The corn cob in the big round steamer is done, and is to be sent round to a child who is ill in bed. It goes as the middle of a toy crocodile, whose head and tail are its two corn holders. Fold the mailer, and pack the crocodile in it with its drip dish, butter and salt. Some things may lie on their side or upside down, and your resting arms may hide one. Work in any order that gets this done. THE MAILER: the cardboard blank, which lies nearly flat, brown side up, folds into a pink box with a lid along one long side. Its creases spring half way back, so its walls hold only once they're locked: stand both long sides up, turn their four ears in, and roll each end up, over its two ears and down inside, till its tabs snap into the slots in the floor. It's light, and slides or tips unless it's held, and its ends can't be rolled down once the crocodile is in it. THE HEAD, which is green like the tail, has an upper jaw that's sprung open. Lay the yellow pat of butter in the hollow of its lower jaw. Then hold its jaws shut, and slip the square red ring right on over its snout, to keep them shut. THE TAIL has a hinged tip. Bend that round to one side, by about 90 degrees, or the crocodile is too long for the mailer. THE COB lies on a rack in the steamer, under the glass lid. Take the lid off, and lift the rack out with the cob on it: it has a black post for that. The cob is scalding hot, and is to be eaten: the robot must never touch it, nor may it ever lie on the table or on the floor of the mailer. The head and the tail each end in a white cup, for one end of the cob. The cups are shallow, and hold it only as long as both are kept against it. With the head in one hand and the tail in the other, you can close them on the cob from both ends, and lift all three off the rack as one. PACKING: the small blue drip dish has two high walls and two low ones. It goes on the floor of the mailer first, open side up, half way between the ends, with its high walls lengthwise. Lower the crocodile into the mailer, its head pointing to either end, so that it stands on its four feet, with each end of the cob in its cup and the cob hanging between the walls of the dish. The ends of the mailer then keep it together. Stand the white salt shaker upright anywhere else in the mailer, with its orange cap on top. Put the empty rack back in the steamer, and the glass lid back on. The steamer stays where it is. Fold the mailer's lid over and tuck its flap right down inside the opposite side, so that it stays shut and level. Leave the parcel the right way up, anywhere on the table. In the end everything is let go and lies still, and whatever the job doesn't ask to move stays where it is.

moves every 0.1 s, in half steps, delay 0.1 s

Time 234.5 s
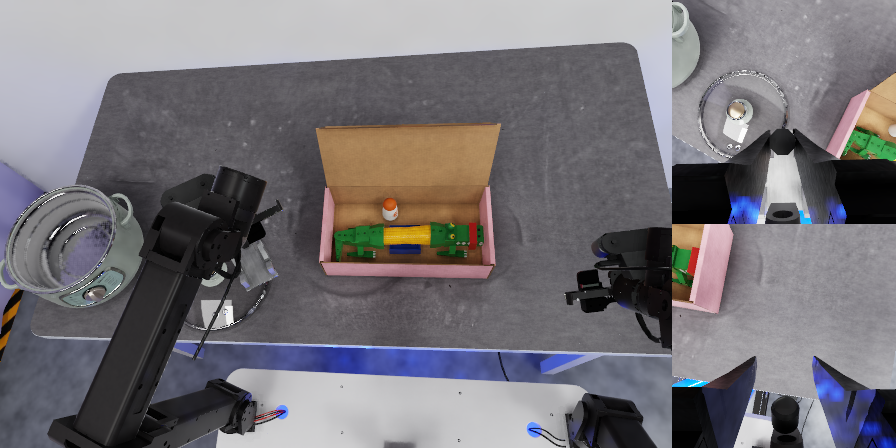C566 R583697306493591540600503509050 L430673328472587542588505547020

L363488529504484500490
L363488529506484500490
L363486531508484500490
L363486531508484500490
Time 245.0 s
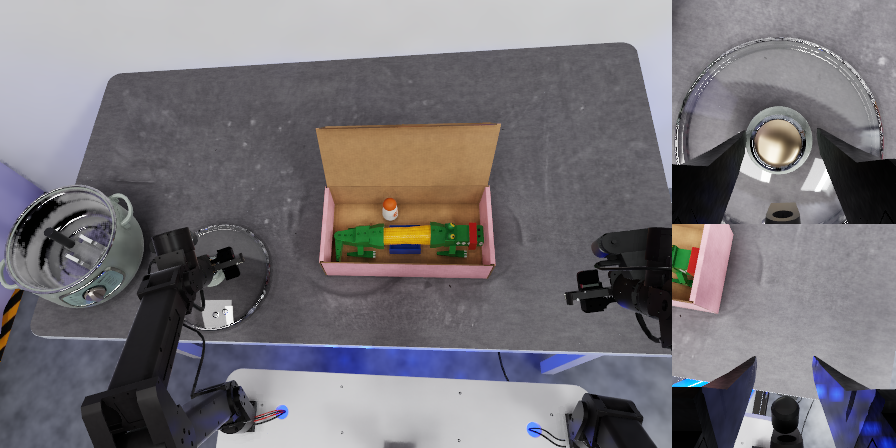C566 R583697306493591540600503509050 L408726329484589542596504528056

L502500500500500498460
L500500500500500500460
L500500500500500500460
hold
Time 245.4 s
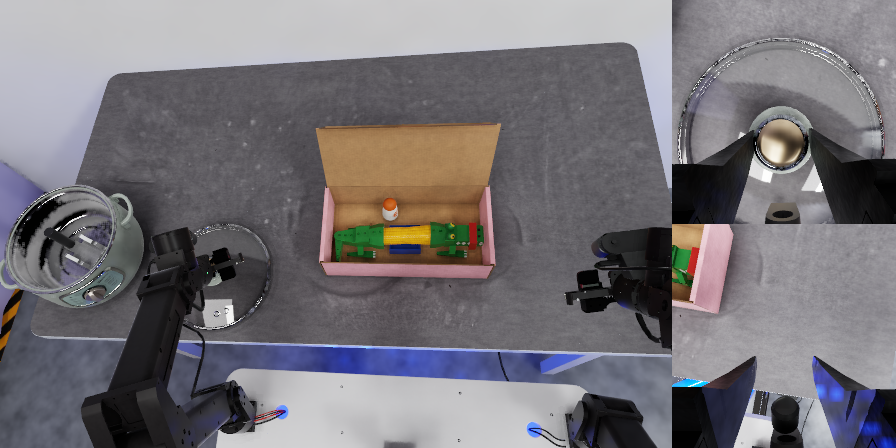C566 R583697306493591540600503509050 L408726329484589543596503528048

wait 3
L500472500
L500442500
L494406502500496500460
L487382511504490502460
L481370513508484504460
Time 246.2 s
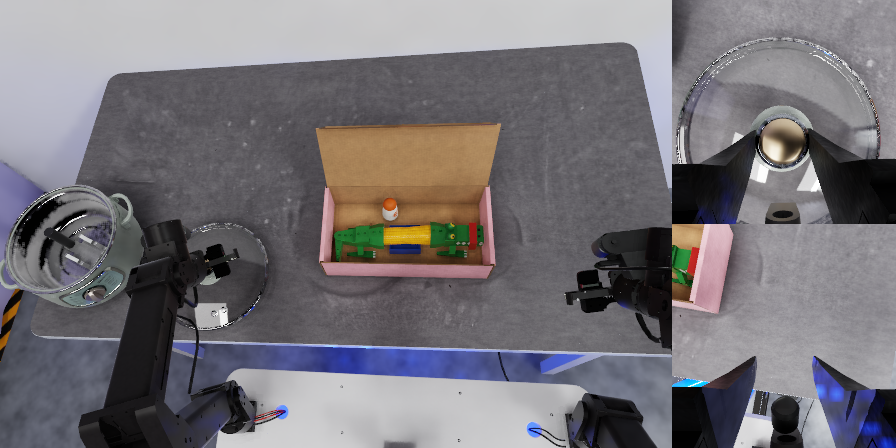C566 R583697306493591540600503509050 L408716328485591539596503529045

L478372509506482504460
L468376506504480502490
L458380508504478502490
L437394513506476504490
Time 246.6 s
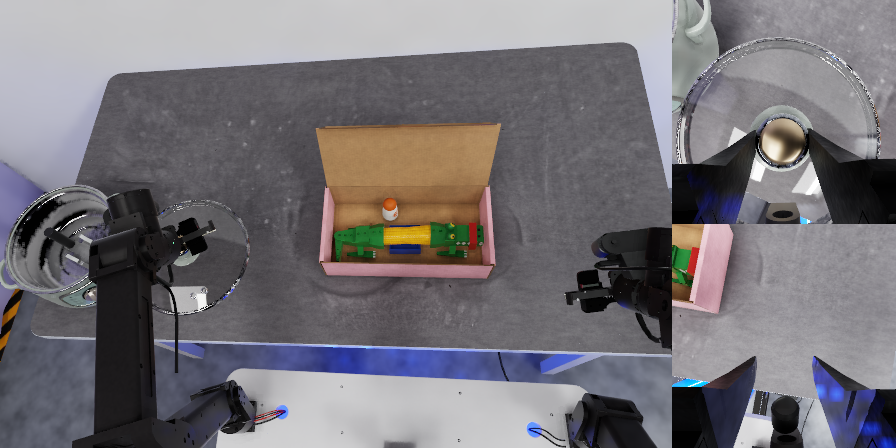C566 R583697306493591540600503509050 L403693330481590539592503539045

L421406516506476504490
L401428519506478504490
L391446522506480504490
L385468524506484504490
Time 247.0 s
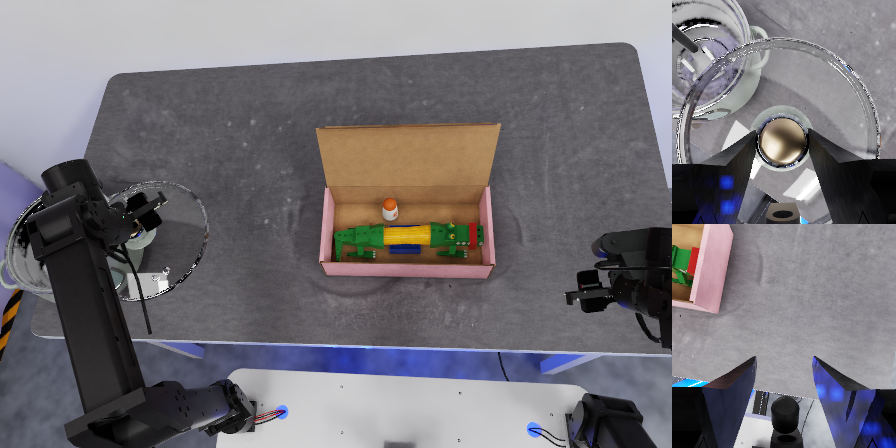C566 R583697306493591540600503509050 L387679333474590536584503554045

L385478528506486504490
L385482530506486506490
L383482530508486506490
L383482528508486506490
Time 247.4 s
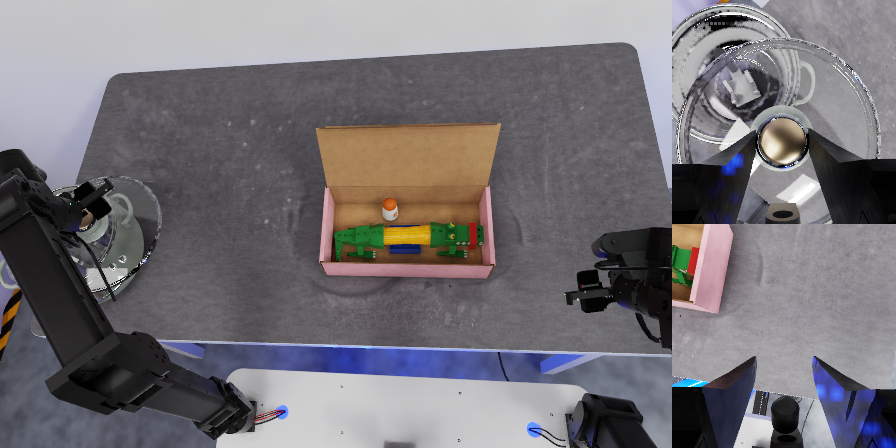C566 R583697306493591540600503509050 L364678337470590532577503564045

L383484528506486506490
L395490525506488506490
L407496521506488506490
L429506516506490506490
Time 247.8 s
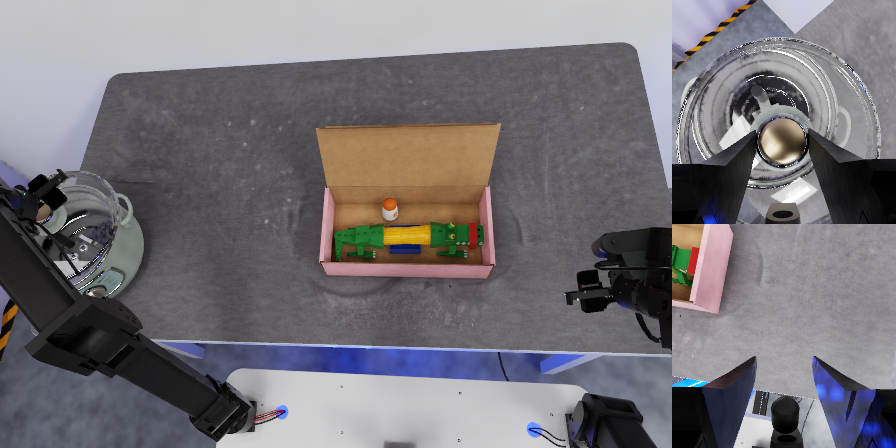C566 R583697306493591540600503509050 L343679342466589529570503571045

L443514515506492506490
L465516514506496506490
L475512513506496508490
L485498511506498508490
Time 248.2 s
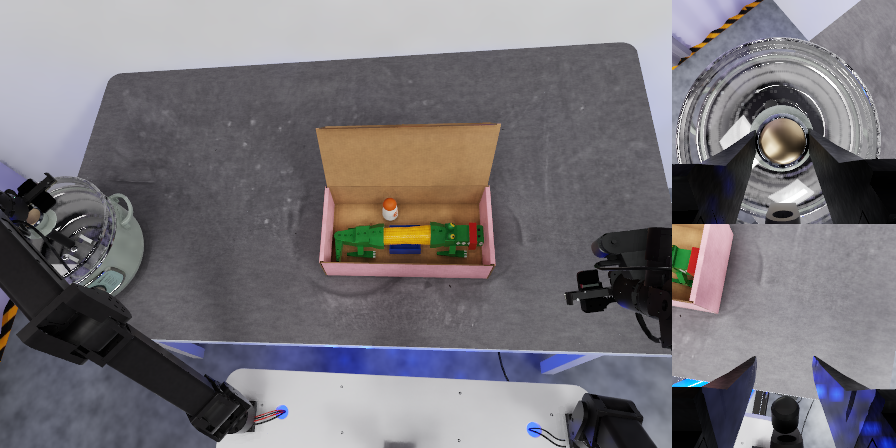C566 R583697306493591540600503509050 L334687343466590527567503574045

L488484507508498508490
L490476509508500508490
L492476506508500508490
L492478506506500508490
